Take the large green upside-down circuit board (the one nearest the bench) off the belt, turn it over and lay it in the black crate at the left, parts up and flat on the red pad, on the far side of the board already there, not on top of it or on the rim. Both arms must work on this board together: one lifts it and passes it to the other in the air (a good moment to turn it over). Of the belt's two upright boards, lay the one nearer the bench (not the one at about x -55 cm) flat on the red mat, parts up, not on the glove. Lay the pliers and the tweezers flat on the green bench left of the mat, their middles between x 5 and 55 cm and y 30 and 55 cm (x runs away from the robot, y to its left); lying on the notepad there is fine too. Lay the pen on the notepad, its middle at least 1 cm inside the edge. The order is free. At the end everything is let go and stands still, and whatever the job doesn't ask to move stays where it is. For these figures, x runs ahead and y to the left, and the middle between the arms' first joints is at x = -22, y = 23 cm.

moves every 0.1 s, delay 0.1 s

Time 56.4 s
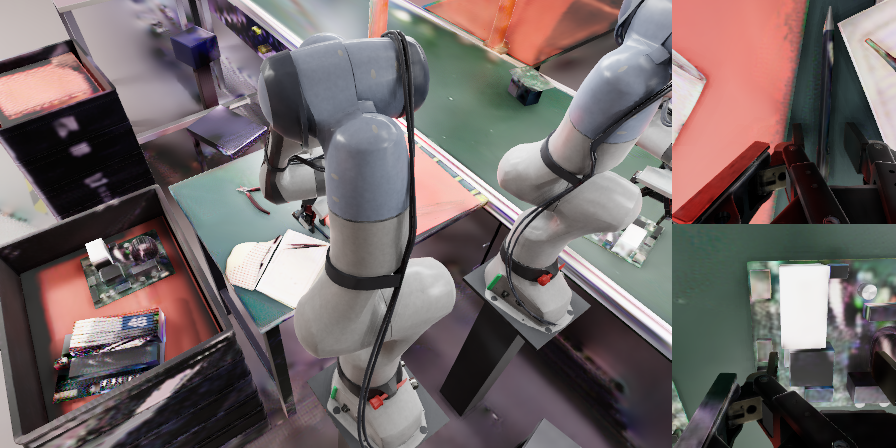C550 R694712432500600502429499570073e617569389 L485734443501600499424500435036e500579373

R507500492
R505501494
R503502497
R501502499
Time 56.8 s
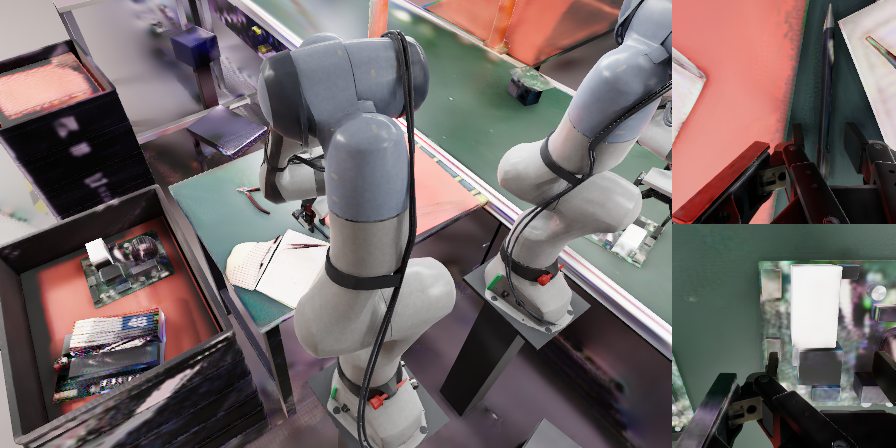C550 R695712430500600502428499570073e617569390 L485734443501600499424500435036e500580373

R500502500
hold
hold
R499500502
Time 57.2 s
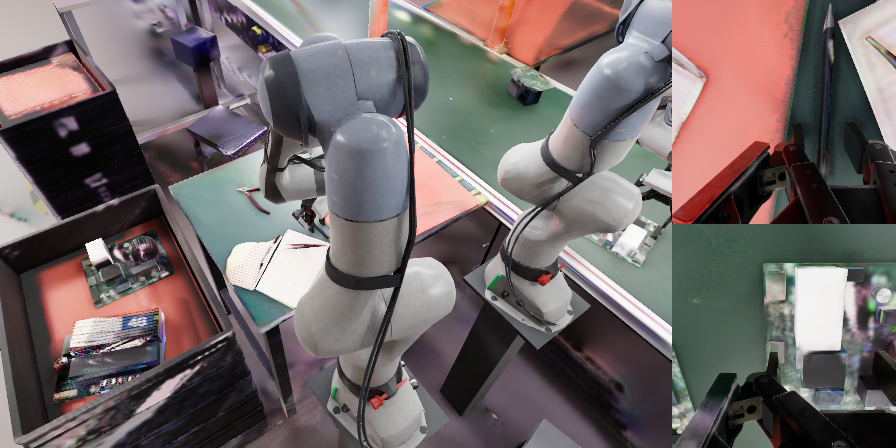C550 R695713430500600500428500569073e618569390 L485734443501600499424500435036e500580373

R499499502
hold
hold
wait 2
L500500499500500500464
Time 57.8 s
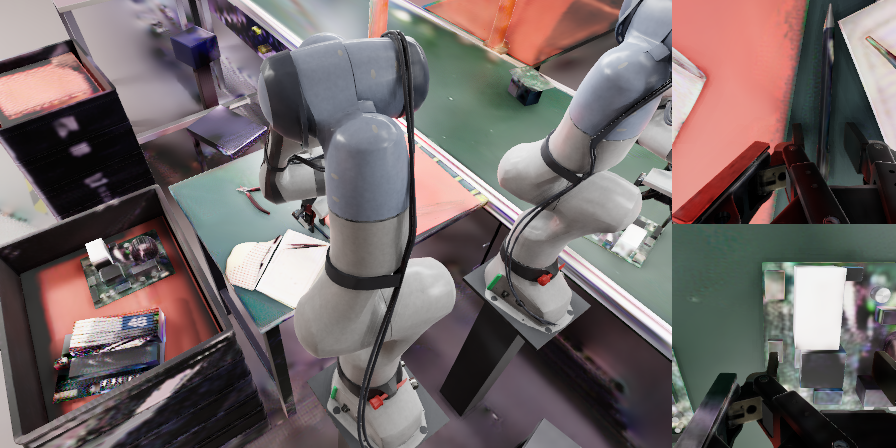C550 R695713430500600500428500569073e618569391 L485734443501600499424500435036e500580373

L500500499500500500464
L500500499500500500467
L500500499500500500483
L500500499500500500491
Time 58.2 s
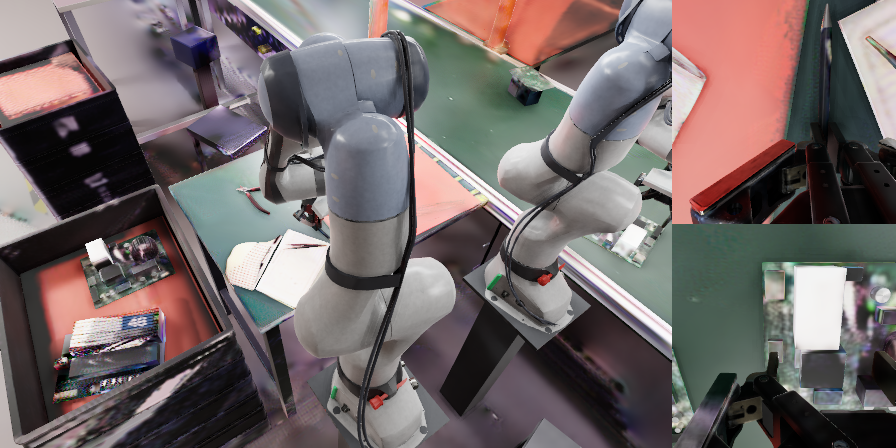C550 R695713430500600500428500569073e618569391 L485734443501600499424500435009e500580373

L500500499500500500491
L500500499500500500491
hold
hold
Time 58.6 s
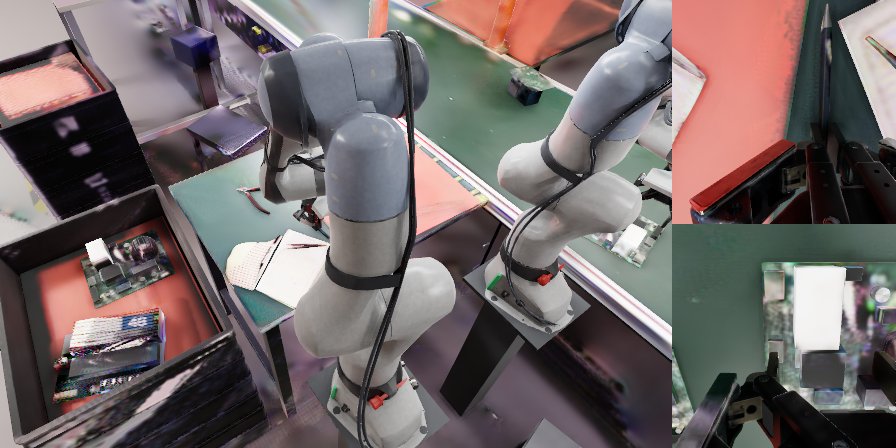C550 R695713430500600500428500570073e618569391 L485734443501600499424500435009e500579372

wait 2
L499485497
L498471495
L498461494
L492460480
L487465466
L485474458
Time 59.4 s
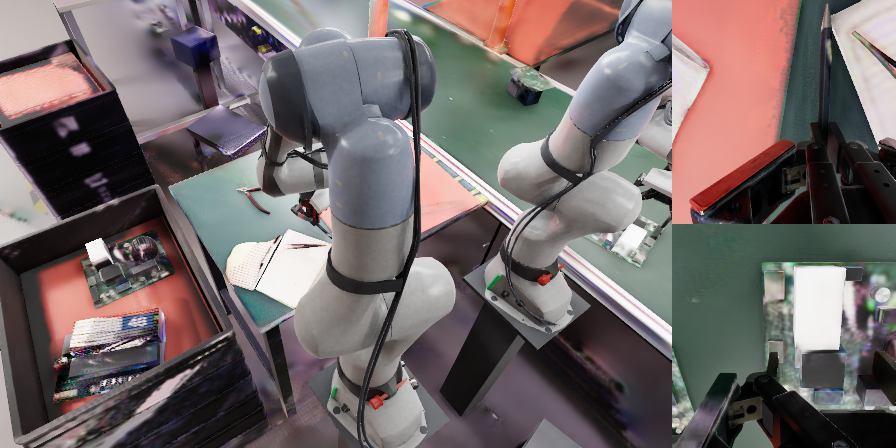C550 R695713430500600500428500570073e618569391 L482727441500600499425499434009e501576367

L483482452
L483487450
L484489454
R500511500 L484490455
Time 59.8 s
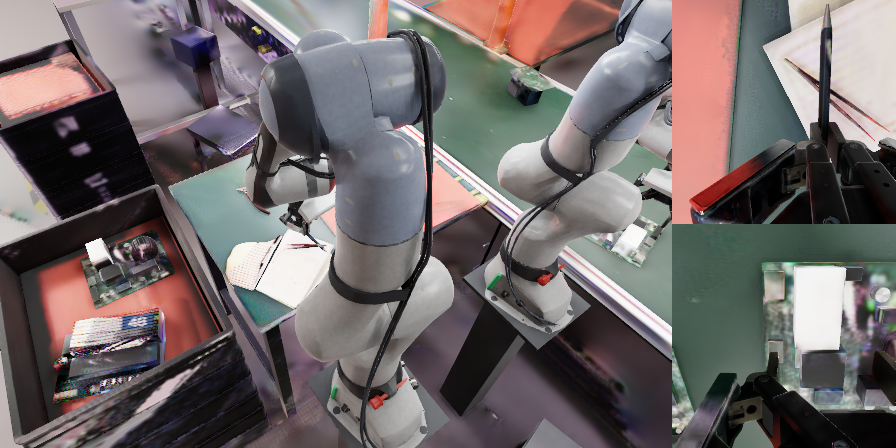C550 R695713430500600500428500570073e618569391 L476725428499600497425498434009e502573358

R500522499 L483490456
R501530498 L484490459503500499491
R501538498 L485493462503500499491
R503541497 L487495466503500499491
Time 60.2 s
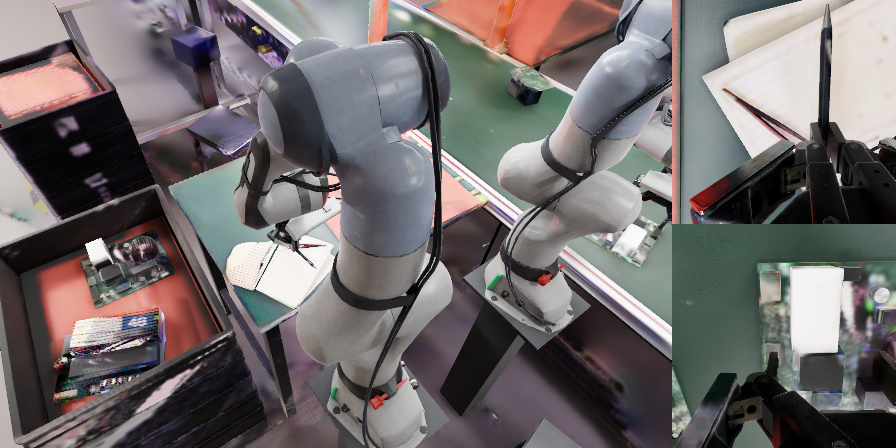C550 R694716430500600503429498570073e620569394 L470725416500600497425498434009e502571353

R505539496 L489497471503501499491
R507535495497498500500 L491498476503501499491
R508529495496498499500 L493497482503501499491
R509523495497498499500 L496499489503500499491
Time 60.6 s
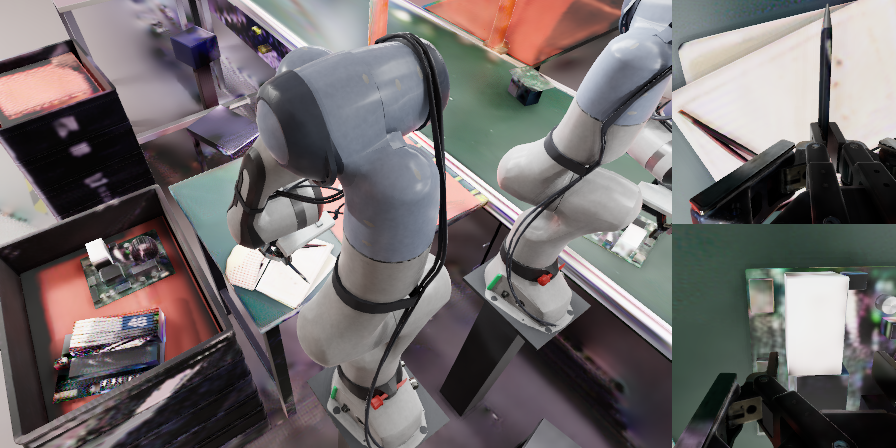C550 R693724430498600503429497570073e626570403 L466727407500600497425498434009e502570350

R509519497497499498500 L497500494503500500491
R509517498498499498500 L499501497503500500491
R509516498498499498500 L499504497
R509516497498498498500 L498505497
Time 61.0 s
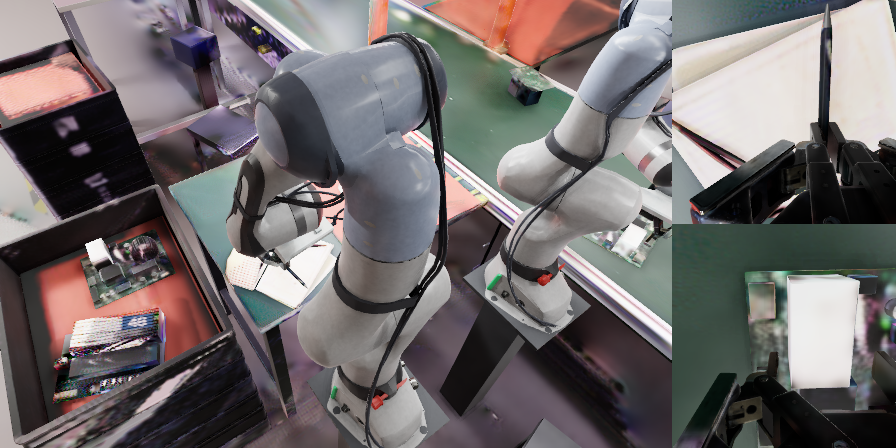C550 R693727431498600503429497571073e628571408 L466728406500600498425498434009e501571350

R509516496497498498500 L497507498
R509516494497498498500 L497508499
R509514493497499498500 L497507500
R510512492497499498500 L497505500
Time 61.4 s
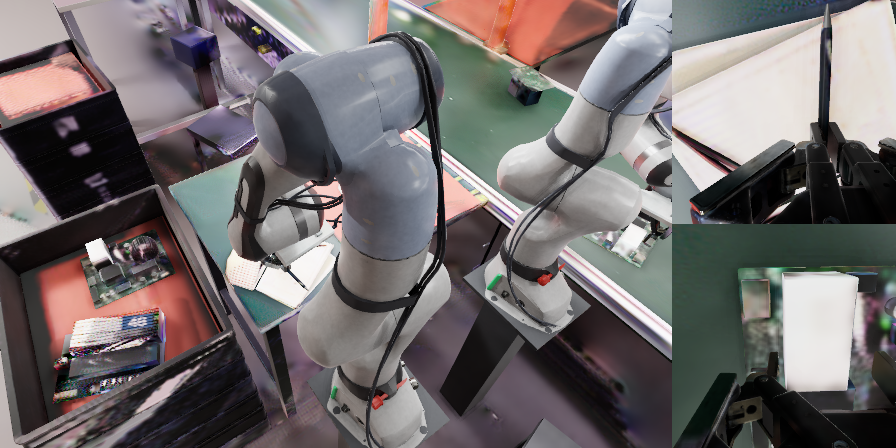C550 R693729431498600503429497570073e629572411 L466729405499600499425499434009e501571351

R510510492497499498500 L497502500
R510509493498499498500 L496500501
R509508493 L496499501
R509508493 L497499501
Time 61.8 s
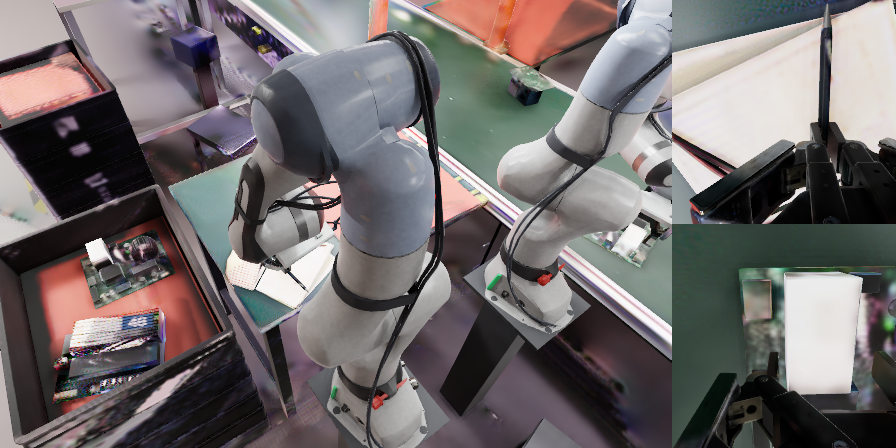C550 R694730431499600502429497570073e630573412 L466730405500600499425499434009e500571352

R507508493 L498500501
R505507495
R503505498
R501502500
